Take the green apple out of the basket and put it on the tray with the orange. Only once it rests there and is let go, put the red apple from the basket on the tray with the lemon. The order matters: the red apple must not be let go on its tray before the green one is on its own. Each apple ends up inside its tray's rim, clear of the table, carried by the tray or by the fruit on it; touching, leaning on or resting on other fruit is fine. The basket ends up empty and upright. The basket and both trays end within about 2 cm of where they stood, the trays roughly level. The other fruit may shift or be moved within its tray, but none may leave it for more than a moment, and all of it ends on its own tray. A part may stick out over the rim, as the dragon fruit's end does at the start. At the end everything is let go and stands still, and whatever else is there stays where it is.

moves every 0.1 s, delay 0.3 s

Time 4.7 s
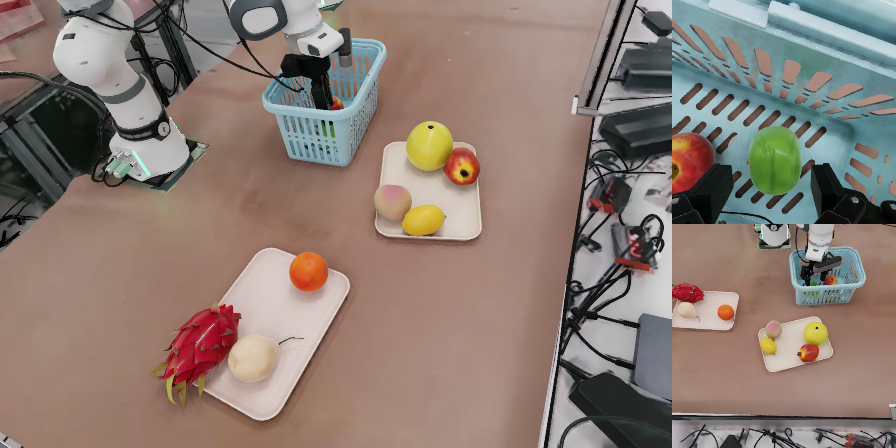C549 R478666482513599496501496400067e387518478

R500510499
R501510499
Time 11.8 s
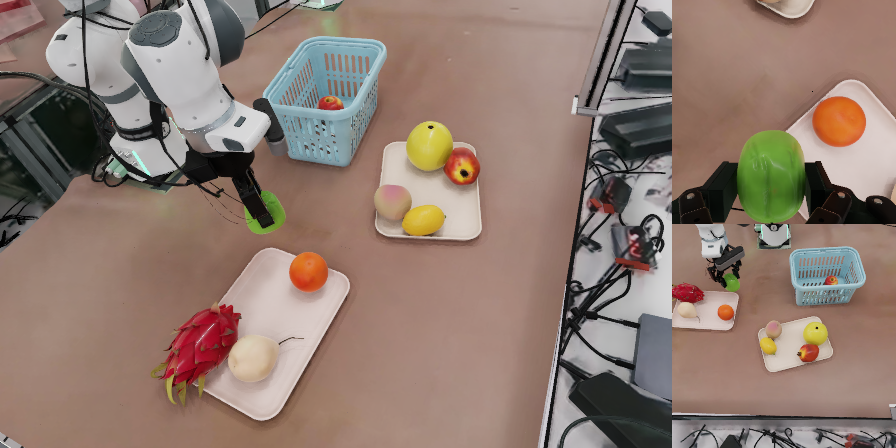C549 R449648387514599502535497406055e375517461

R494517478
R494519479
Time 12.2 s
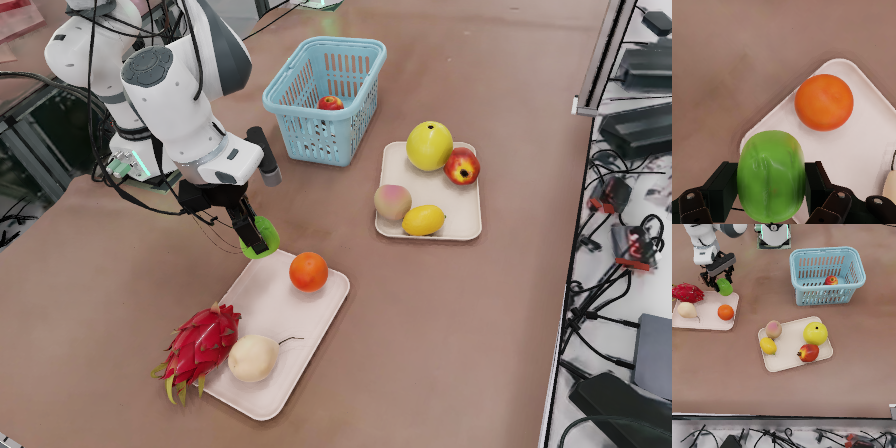C549 R446655378514599502535497406055e385520458

R496520485
R499513490
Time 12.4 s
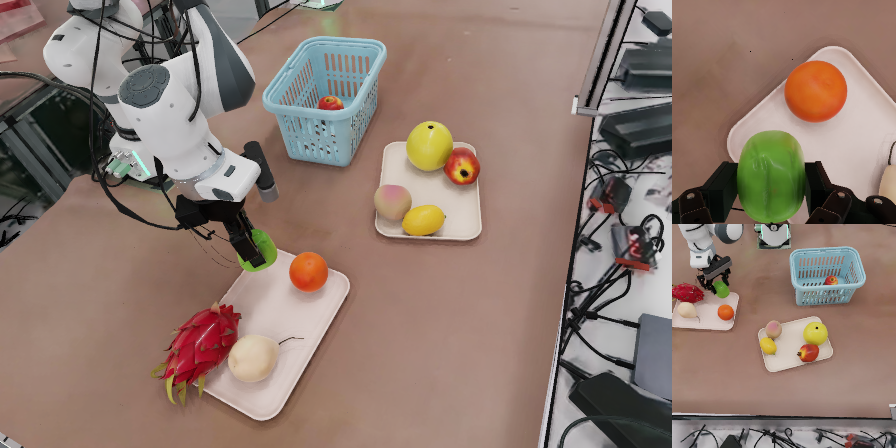C549 R444660374514599502535497406055e390522456

R500512495
R501512498
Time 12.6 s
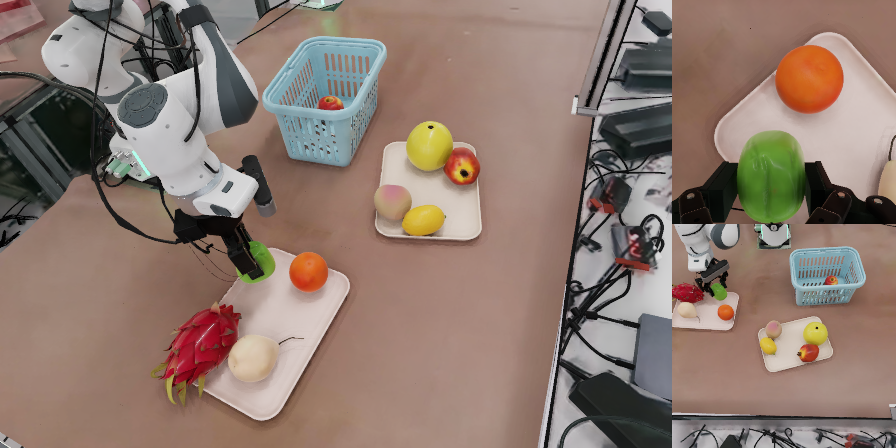C549 R443664371514599502535497406055e394524454

R500514497
R500512497
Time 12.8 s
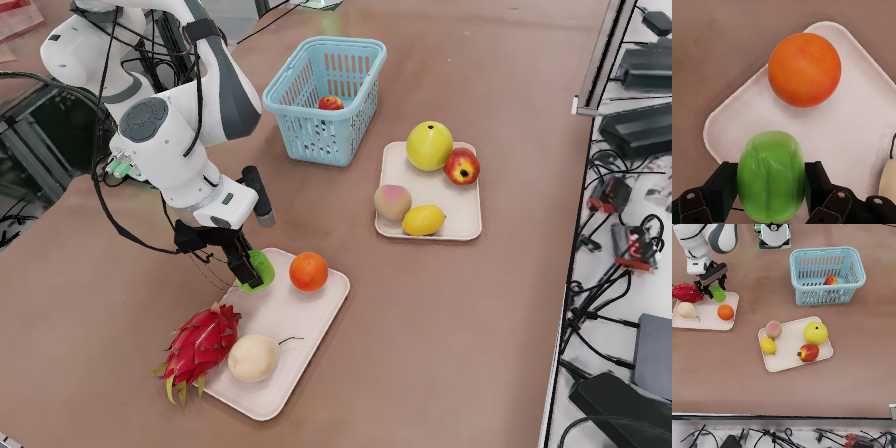C549 R443666370514599502535497406055e396525453

R502508498
R501507499
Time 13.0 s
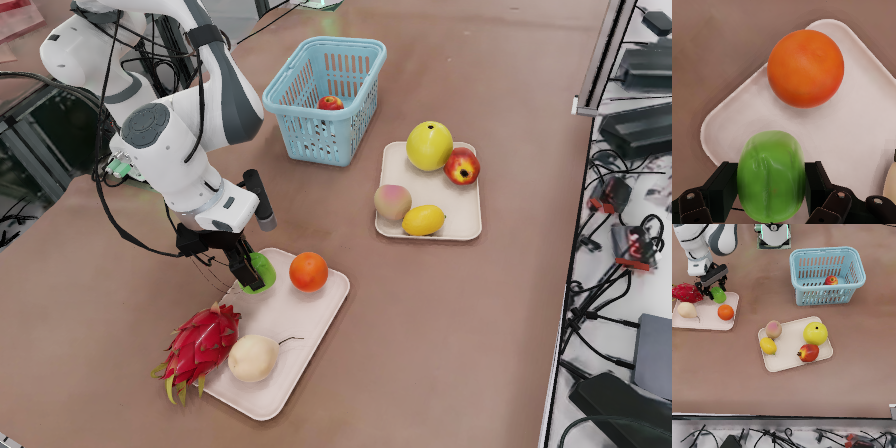C549 R443669370514599502535497406055e398527452

R501505499
R501505499
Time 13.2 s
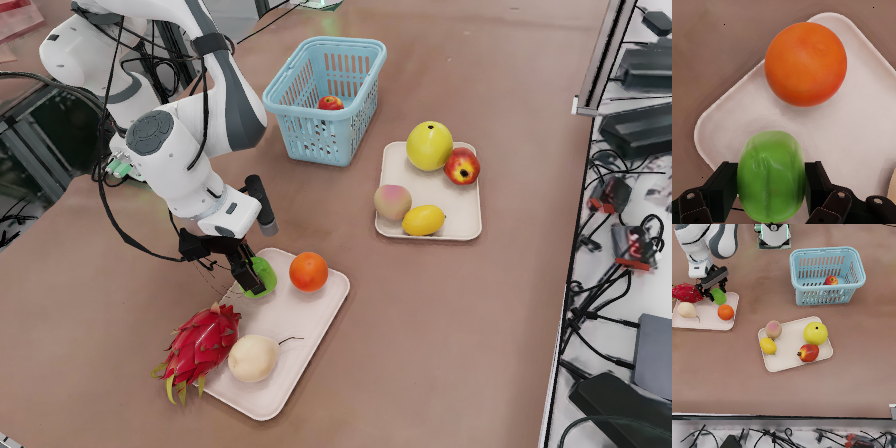C549 R443671370514599502535497406055e399528451

R500506498
R500507498
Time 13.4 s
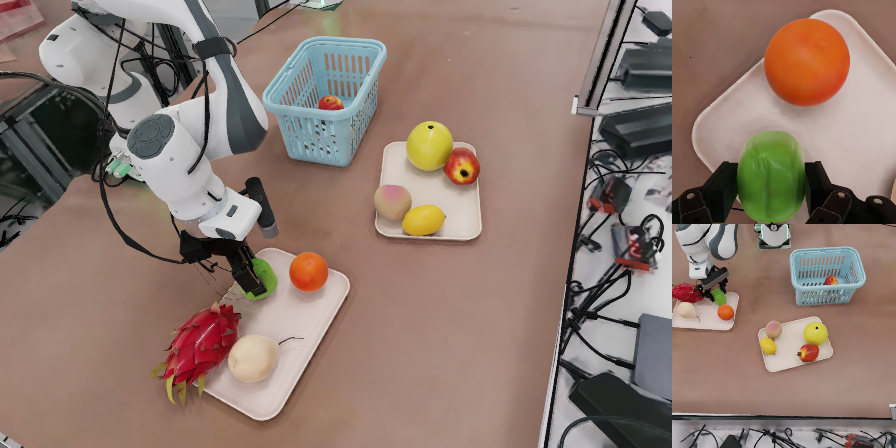C549 R443672370514599502535497406055e400528451

R501504498
R502501499
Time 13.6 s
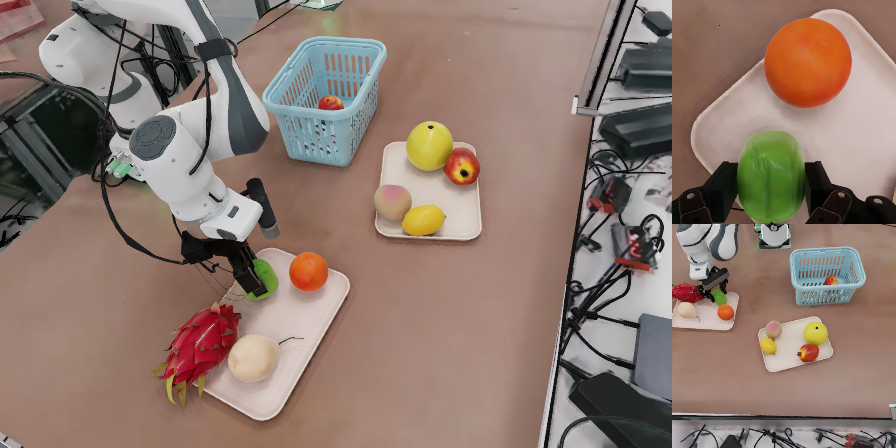C549 R443673370514599502535497406055e401529450

R501501499500500500514
R500501499500500500513
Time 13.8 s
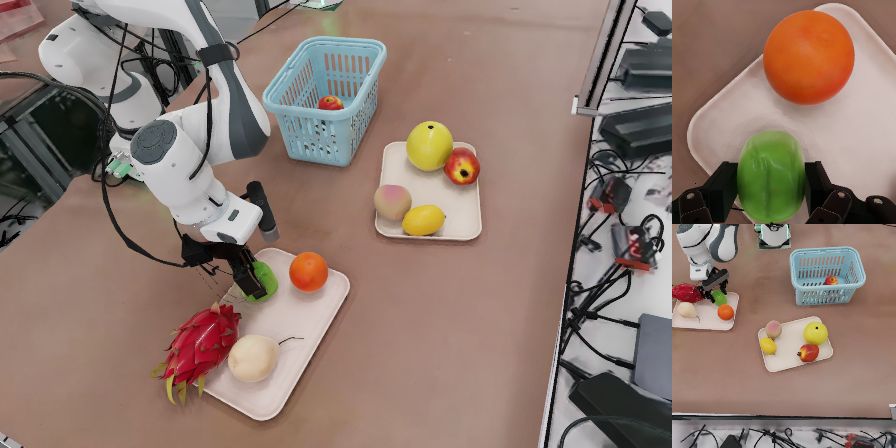C549 R443674370514599502535497406055e401529450

R500501499500500500513
R500501499500500500508
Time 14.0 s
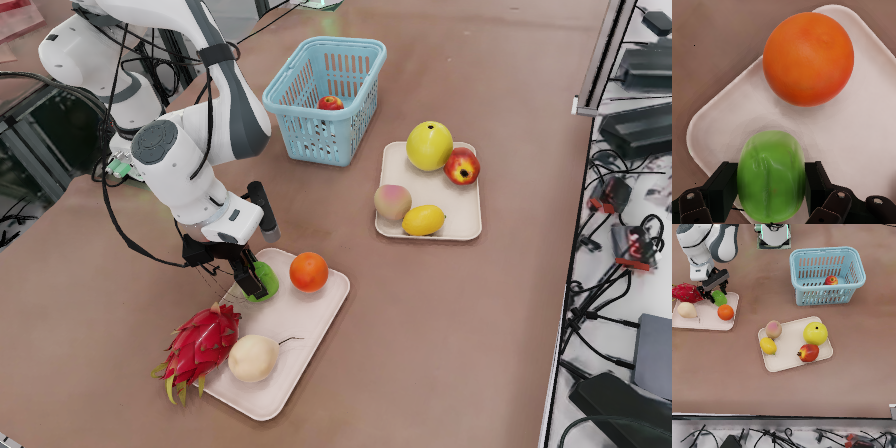C549 R443674370514599502535497406055e401529450

hold
hold
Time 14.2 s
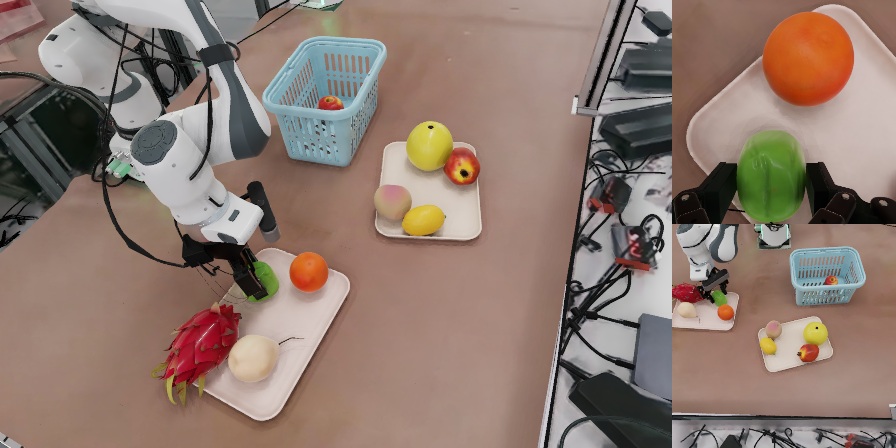C549 R443674370514599502535497406066e401529450

hold
hold
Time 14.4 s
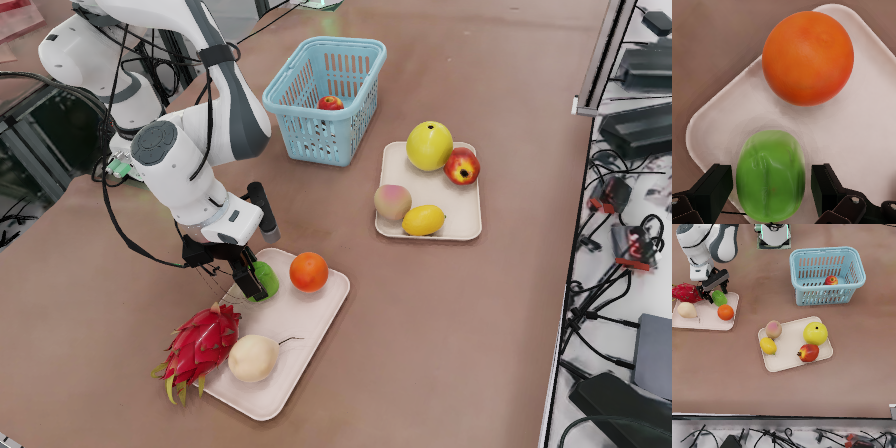C549 R443674370514599502535497406068e401529450

R500488501
R500475501
R500457509
R500450517
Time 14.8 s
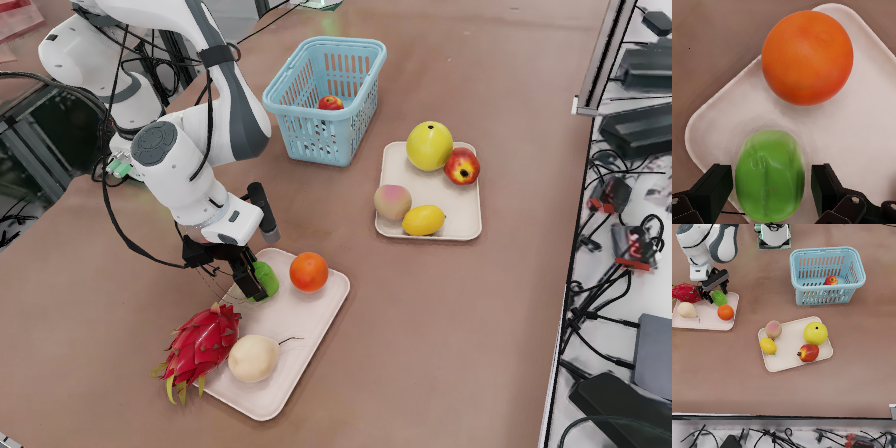C549 R443674369514599502535497407068e400528450

R503452531
R505456538
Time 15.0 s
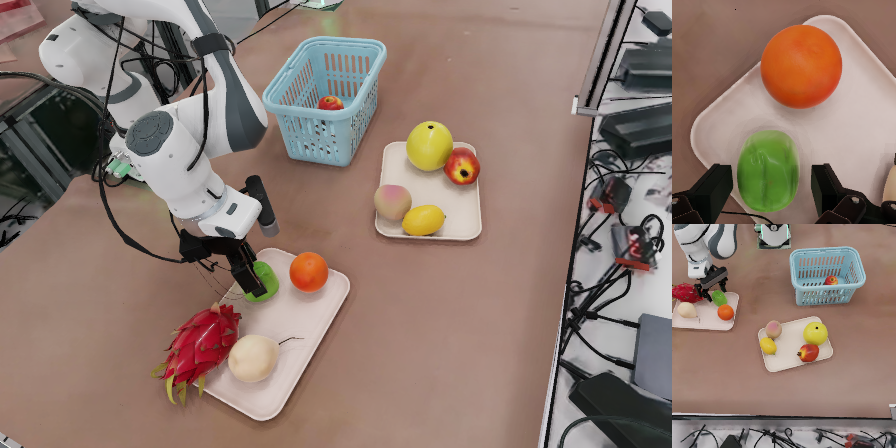C549 R444665370515599502535496407068e395525453

R507461543
R507463543
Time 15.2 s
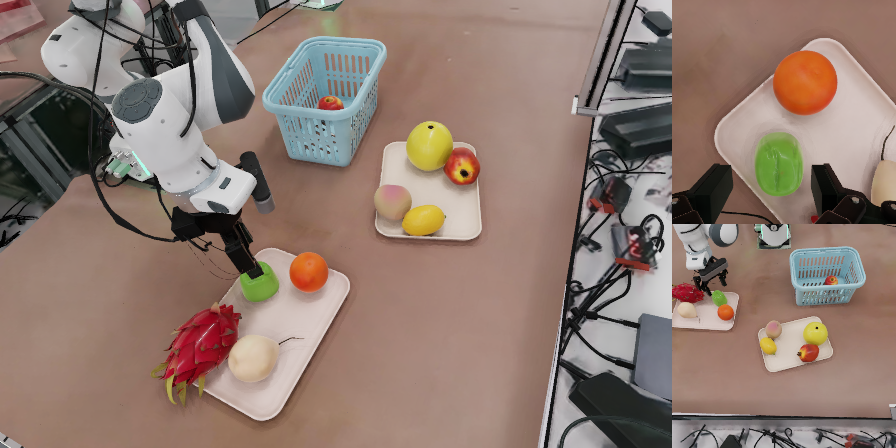C549 R445657374515599502535497407068e388521456

R507466545
R508468546
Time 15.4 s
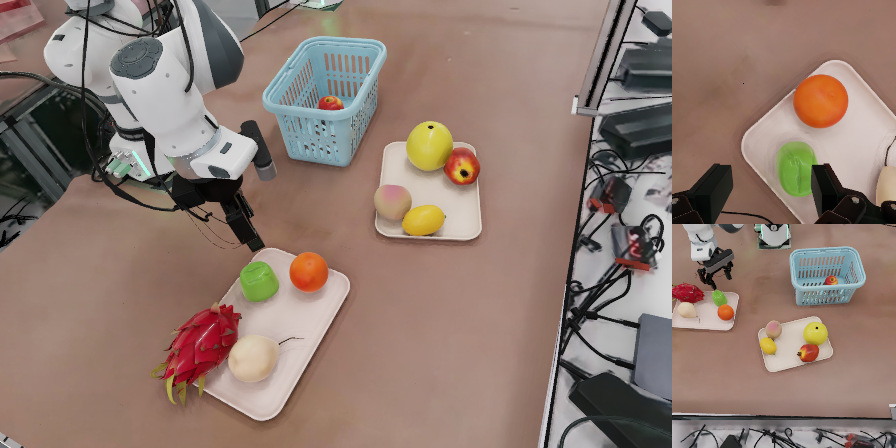C549 R447646384515599502535497407068e373517461

R507476538
R504483529
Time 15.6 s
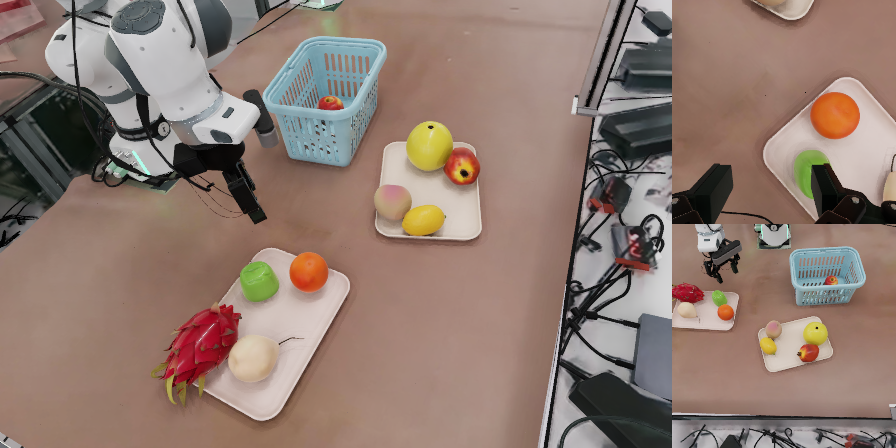C549 R449638393515599502535497407068e362516464

R503489524
R504488526
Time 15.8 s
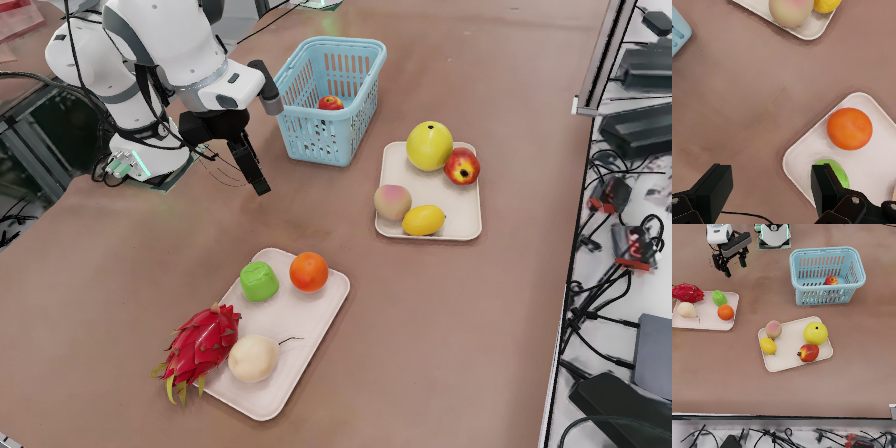C549 R451632402515599502536497407068e355515466

R504488527499502501500
R504489526500504502500
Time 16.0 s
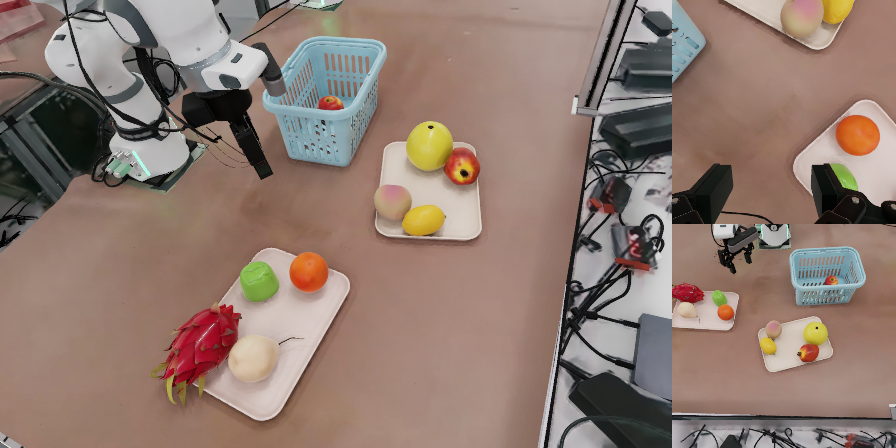C549 R452630406515599502535497407068e351516467

R505492527500505503500
R505492527500505502500
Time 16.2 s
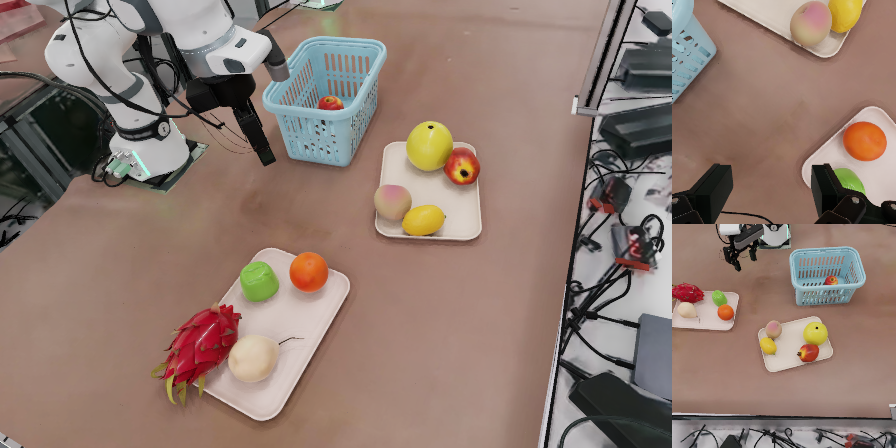C549 R453627413515599502534497406068e348516469

R506493528500505502500
R504495528501505502500
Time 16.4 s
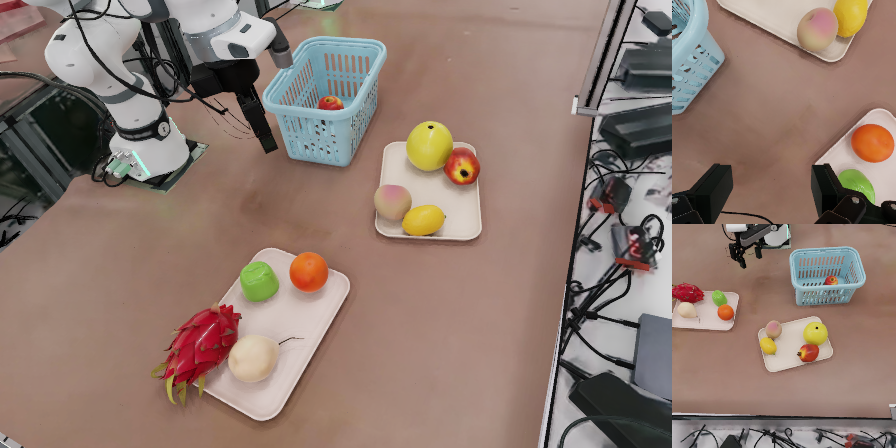C549 R454625417513599502532497405068e347516470

R505497528501506503500
R506498529501506503500
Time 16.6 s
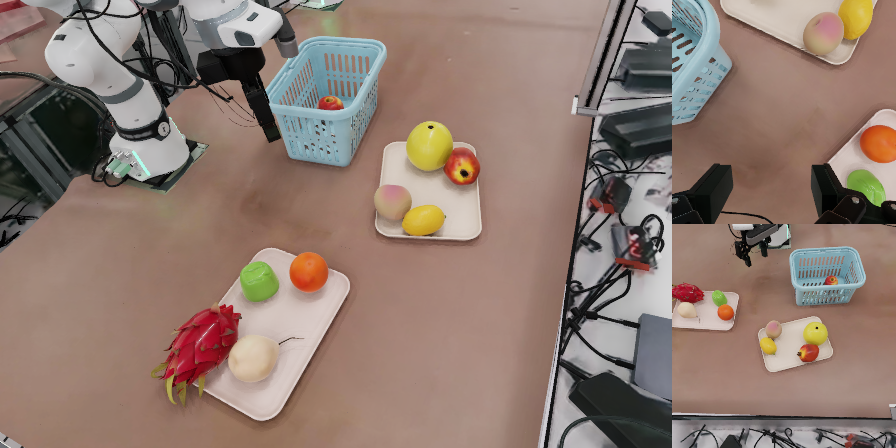C549 R456623423512599501528498404068e346516471

R506499530500506503500
R506501528501507502500
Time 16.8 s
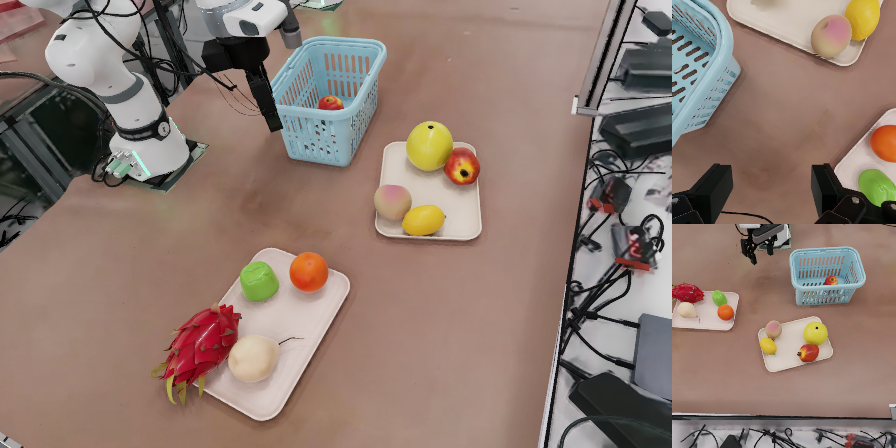C549 R457622430510600502523499403068e345516472

R506503528501507502500
R506505528501507503500
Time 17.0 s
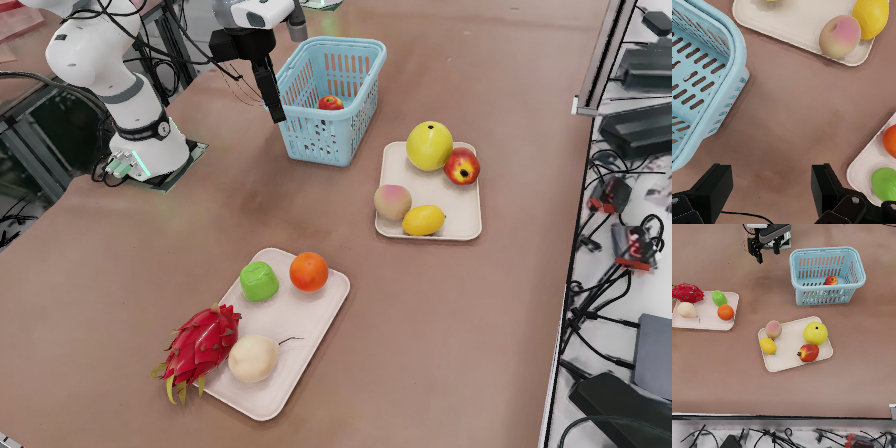C549 R458622435508600501520500402068e346516473

R507506528501507503500
R507506528501507503500
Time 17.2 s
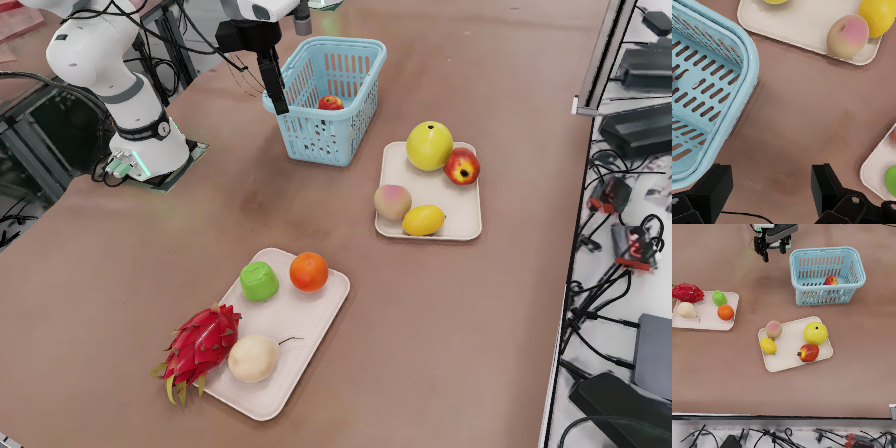C549 R460622442507600502514501401068e347516473

R506507527501508503500
R506509527501508503500
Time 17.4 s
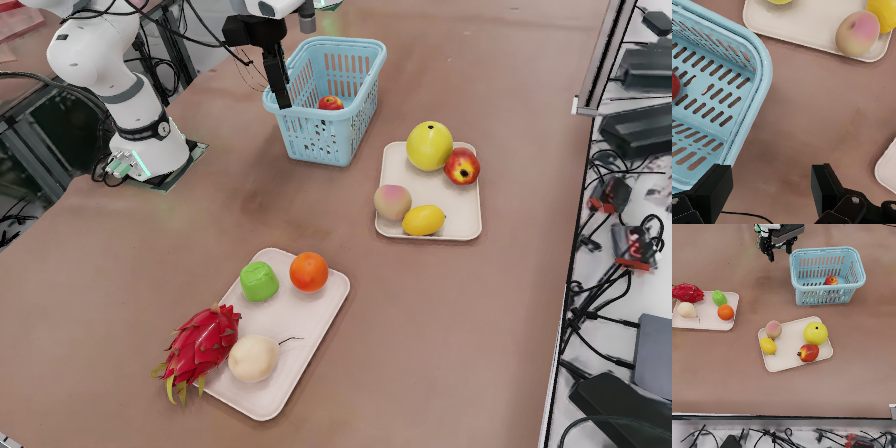C549 R461623447505600502510502401068e348516474

R506510527502507503500
R507510526502507503500
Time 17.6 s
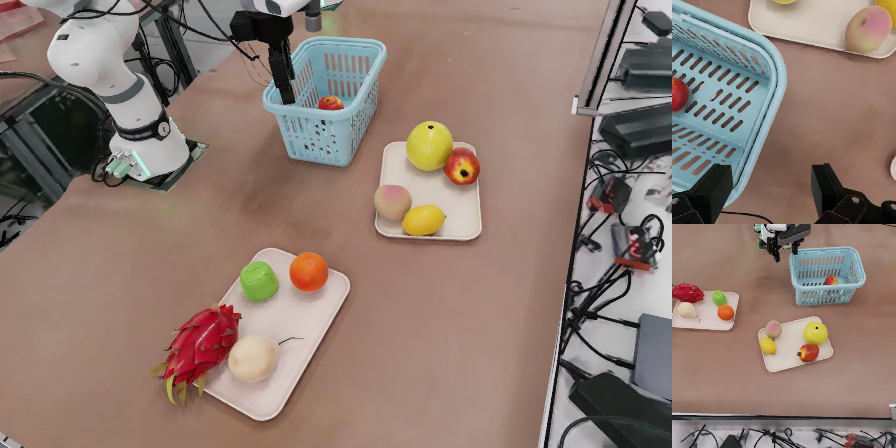C549 R463625454503600503503503400068e351515474

R507510526502507503500
R507511526501507502500
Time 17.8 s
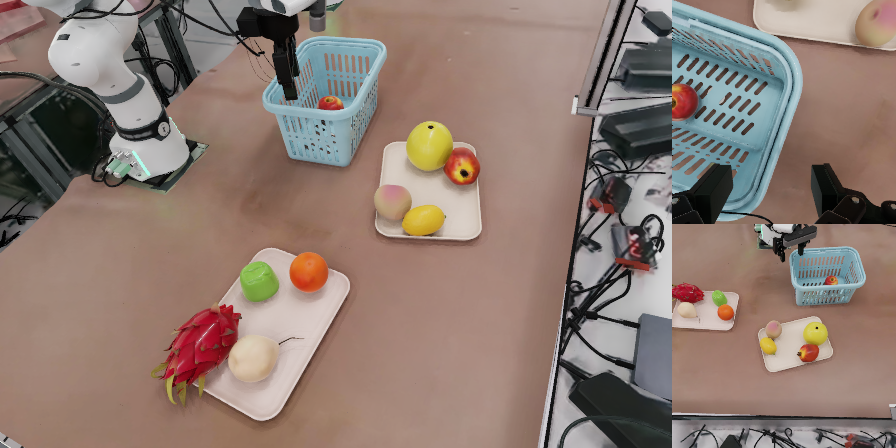C549 R464627460500600504498504400068e353515475

R506512526501508502500
R506513525502508502500
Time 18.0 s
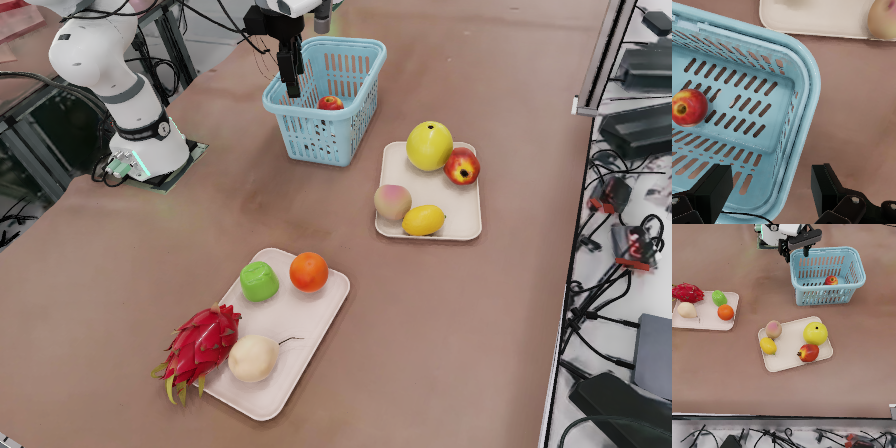C549 R465629464499600505494505400068e356515475

R506513525502507502500
R507513524502506502500
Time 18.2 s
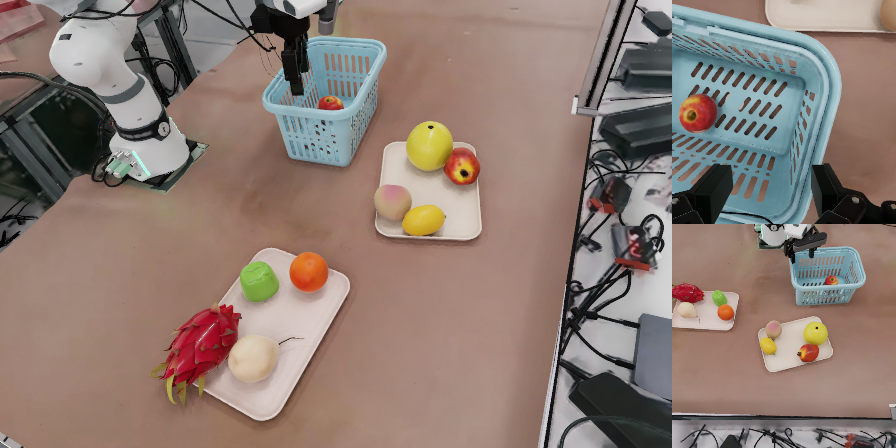C549 R466631469498600506488506401068e359514475

R506514526501506502500
R507514525502506502500
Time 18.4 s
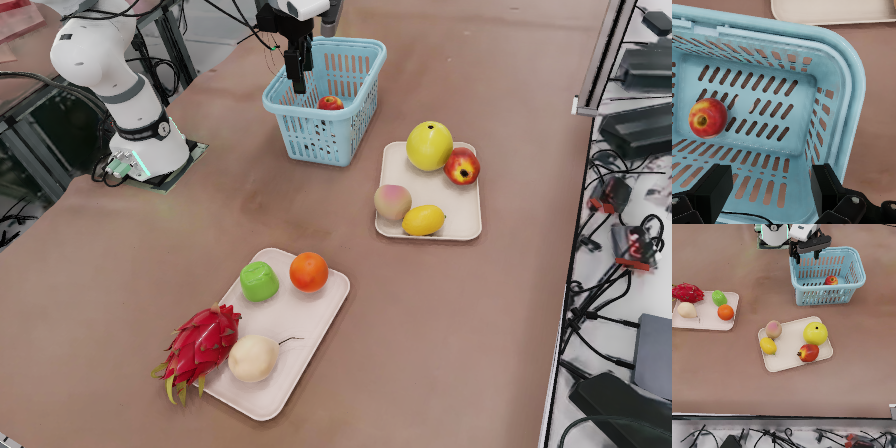C549 R468635476496600509481508402068e362514476

R506516524502506502500
R506515523502506502500
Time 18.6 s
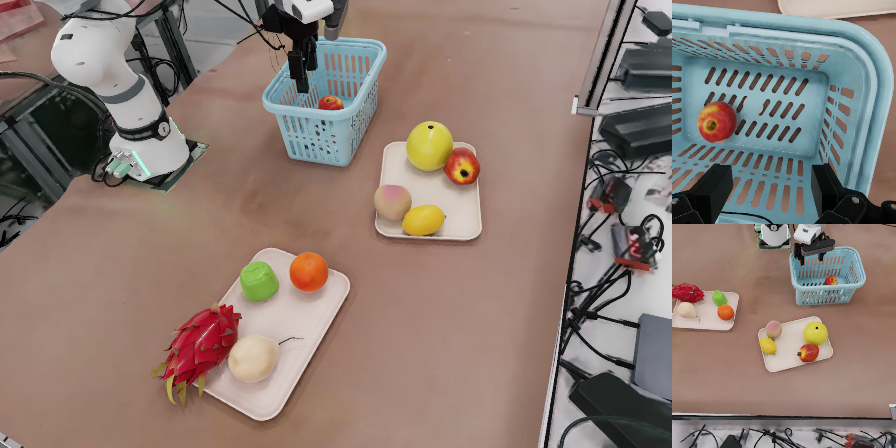C549 R469637481495599510477509403068e366514476

R506516523501505501500
R506517524501505501500
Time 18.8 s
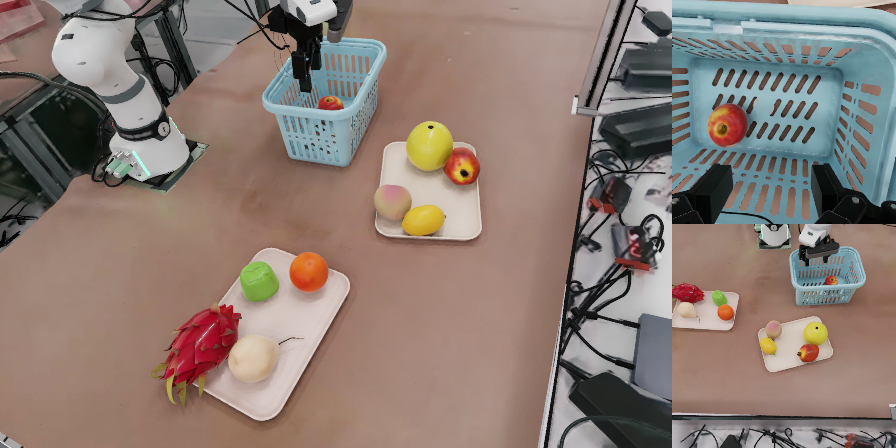C549 R470640485494599511474509404068e369515477

R505518523501504501500
R506519521501504501500
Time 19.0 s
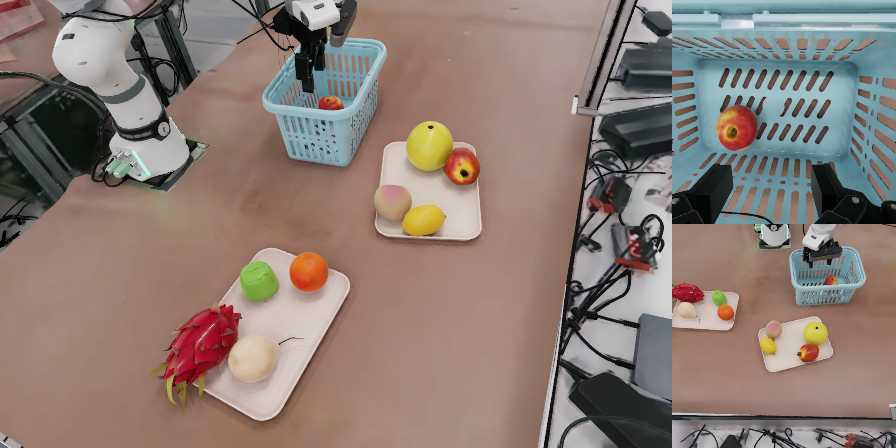C549 R472644491493599513469510406068e373515478

R506520520
R505521519
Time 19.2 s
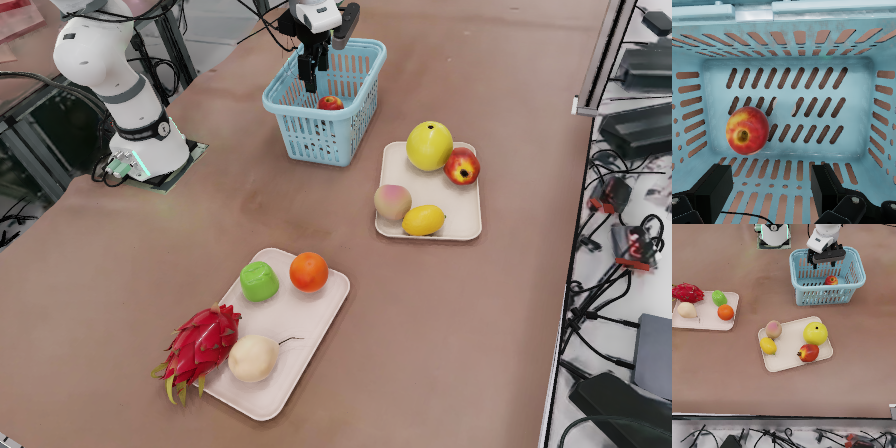C549 R473648496493599514466511407068e377516478

R503512512
R502511508
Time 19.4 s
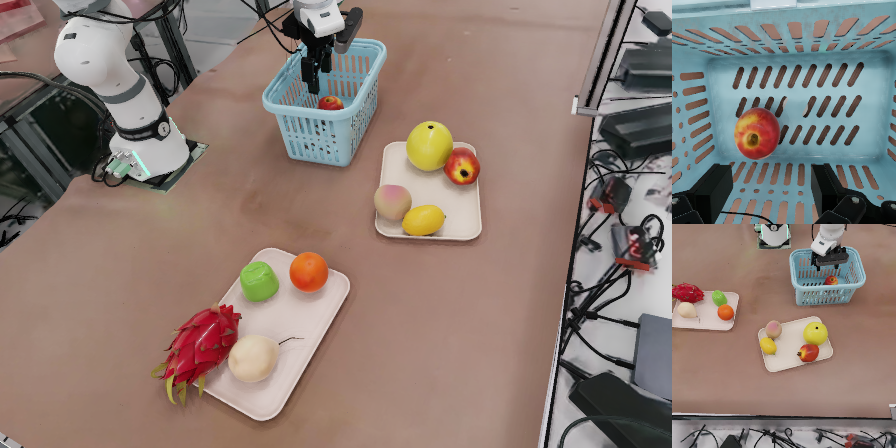C549 R474652501493599515464511407068e382517479

R502512506
R502517509
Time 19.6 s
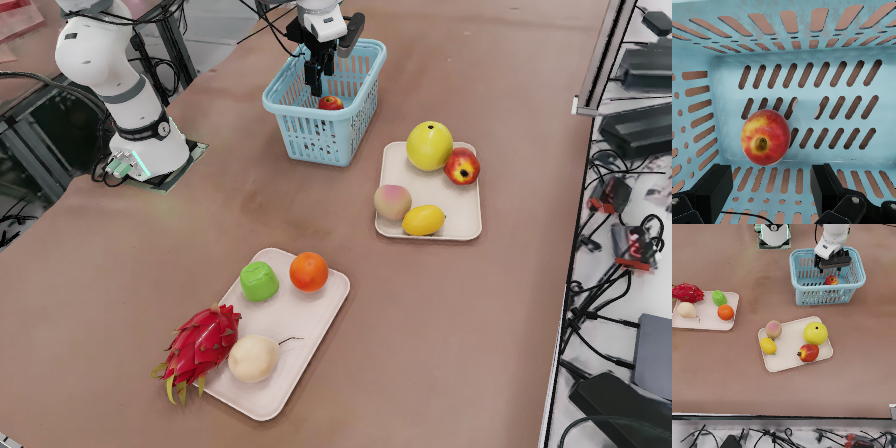C549 R474656504493599515464511407068e384517480

R502511506
R501506503
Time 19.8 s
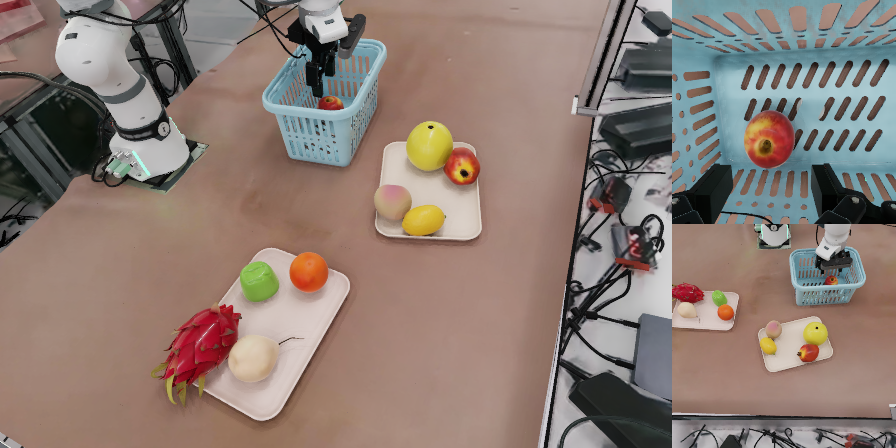C549 R475657505493599515464511408068e386518481

R500506501
R500509501
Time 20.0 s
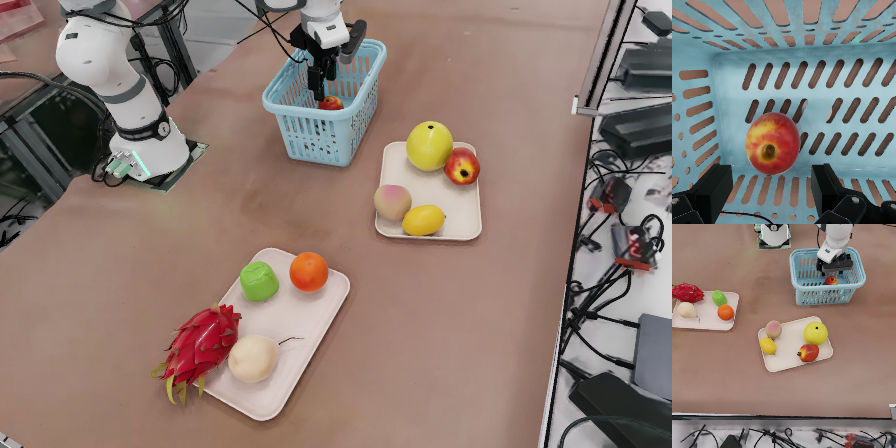C549 R475661506493599515464511407068e389519481

R500509502
R500507502
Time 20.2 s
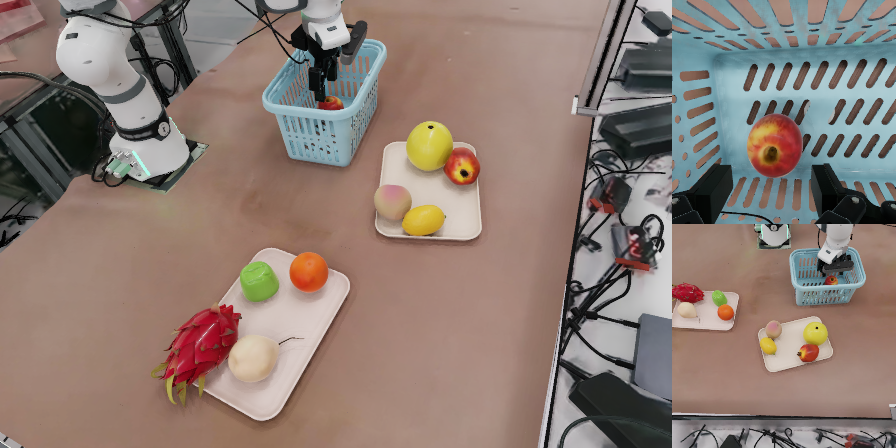C549 R475662507493599515464511408068e390519481

R500507502
R501508501
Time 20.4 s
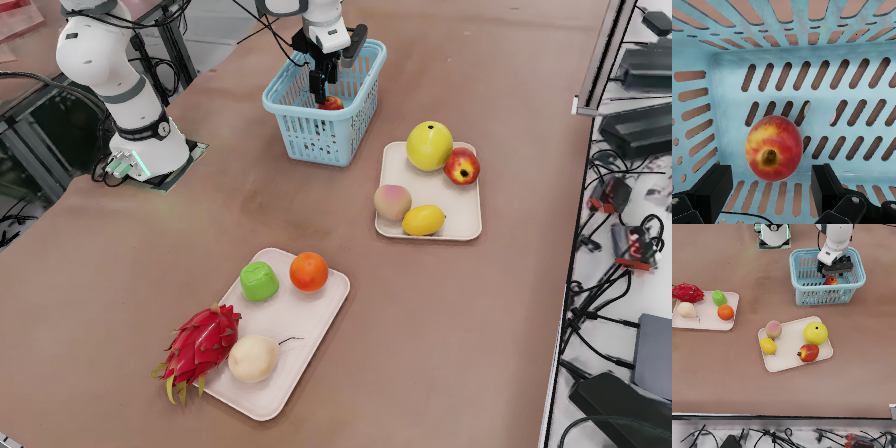C549 R475664507493599515463511408068e392520482

R501505501
hold
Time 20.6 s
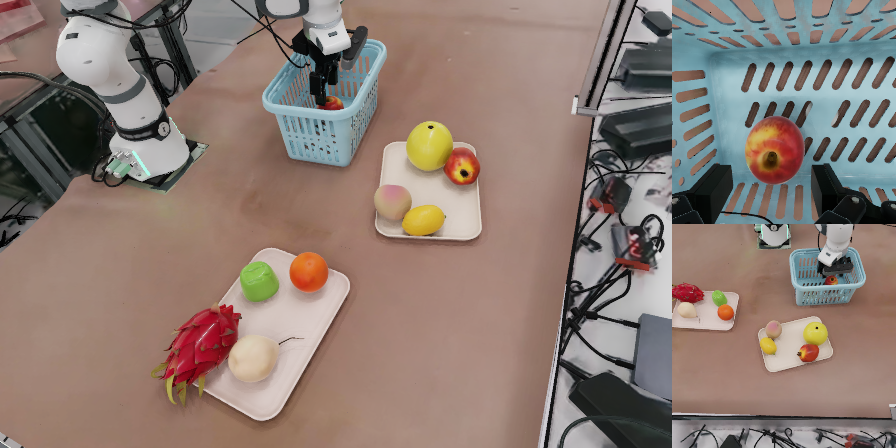C549 R475665507493599515463511408068e393520482

hold
hold
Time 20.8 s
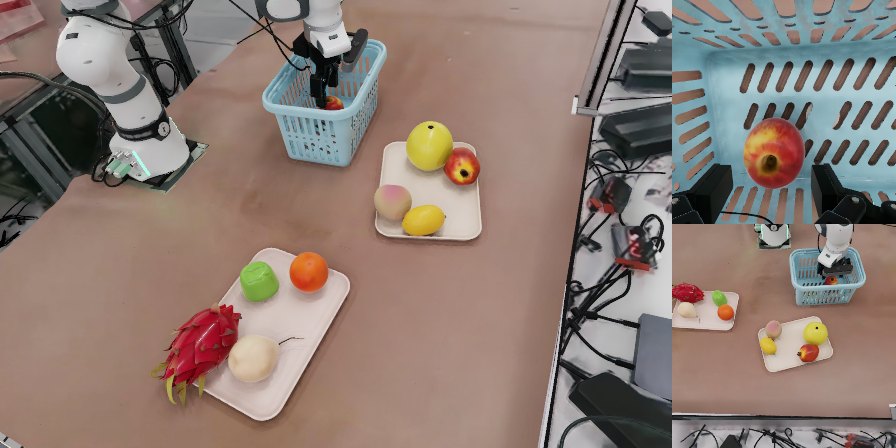C549 R476666507493599515463511408068e394521482

hold
R499506500
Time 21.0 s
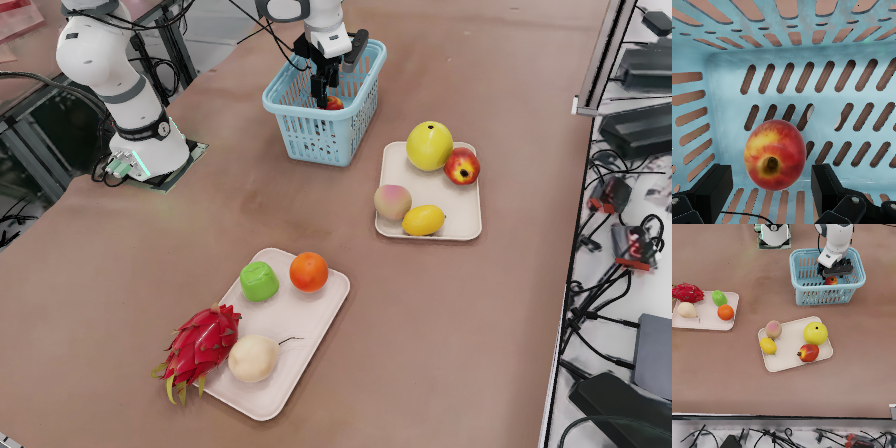C549 R476666508493599515464511408068e394521482

R499512500
R501514501
R502511501
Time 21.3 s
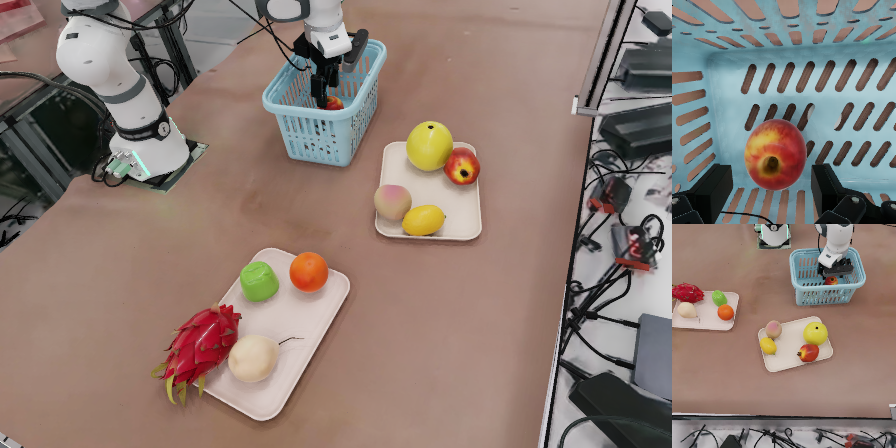C549 R475667508493599515463511408068e394521482

R502507501
R502507501
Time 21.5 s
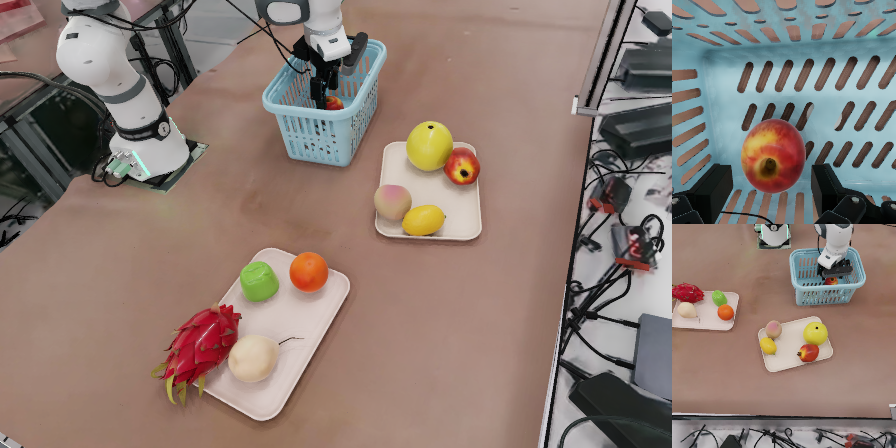C549 R475670508492599515463511408068e396522482

R502506501
R502506501
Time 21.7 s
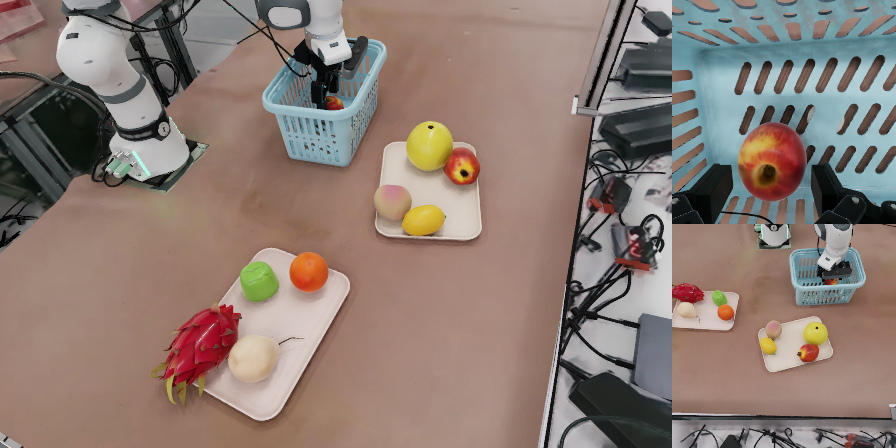C549 R475671508493599515463511408068e397522483

R501506501
R501506501
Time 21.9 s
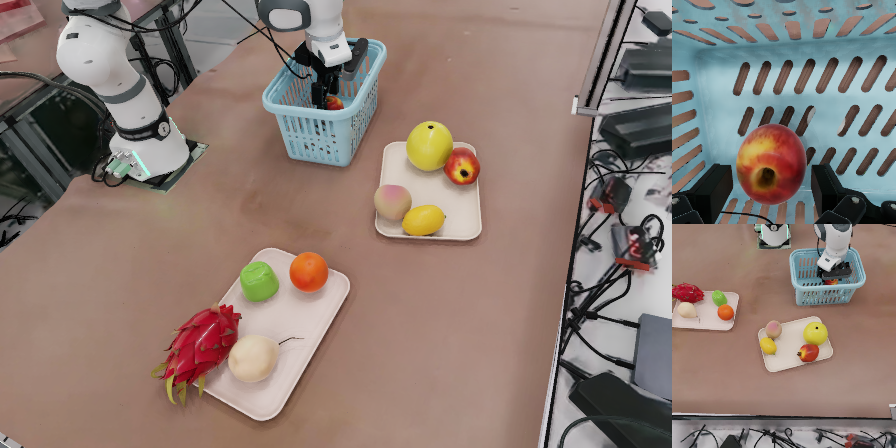C549 R475672508493599515463511408068e398523483

R501504501
hold
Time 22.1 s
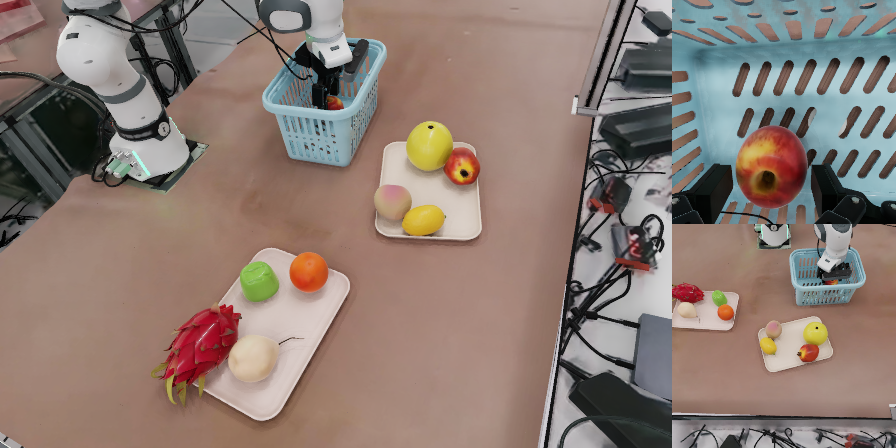C549 R476673508493599515463511408068e399523483

R501501501500500500460
R501501501500500500460
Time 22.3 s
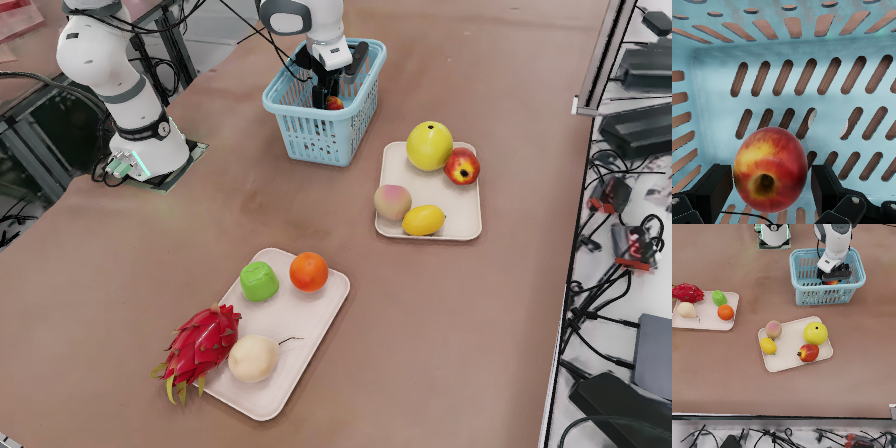C549 R475674508493599515463511408068e400523483

R501501501500500500460
R500501500500500500460
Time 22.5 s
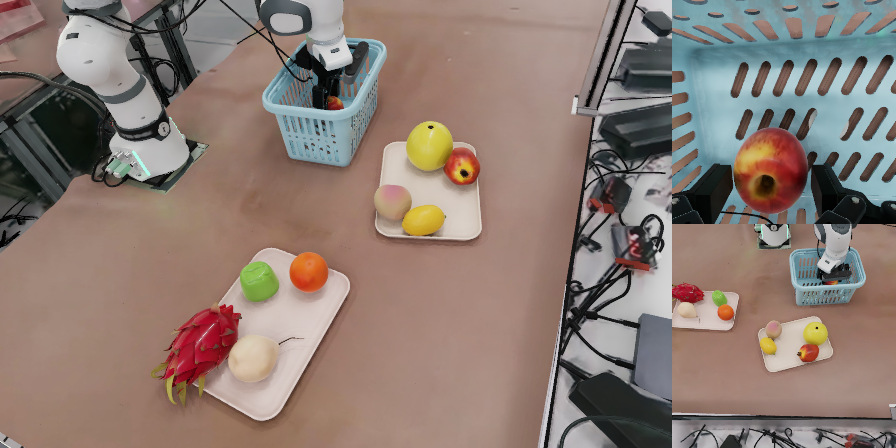C549 R476674508493599515463511408067e400524483

R500501500500500500460
R500501500500500500460
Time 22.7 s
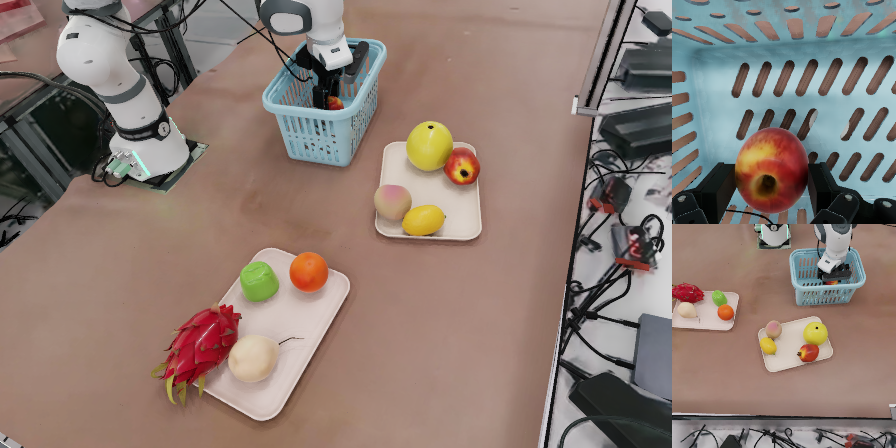C549 R476674508493599515463511408061e400524483

R500491500500500500460
R500480499
